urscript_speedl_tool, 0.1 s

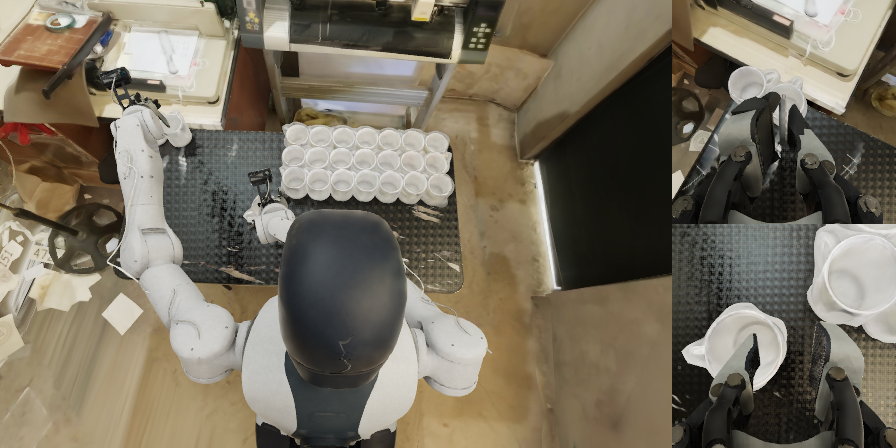R -195 1073 435, -19 73 66, 96 -1 28, 40. L -569 896 669, -35 56 76, 91 0 42, 5. Camera 1220, 1 95 30, 100 -1 0

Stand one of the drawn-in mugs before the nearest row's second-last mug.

speedl(in_tool([-0.005, -0.005, 0.002, 0.01, -0.03, 0.01]), a=5) # right
rq_move(170) # right
speedl(in_tool([0.003, -0.003, 0.008, 0.00, 0.00, 0.00]), a=5) # left
rq_move(255) # left
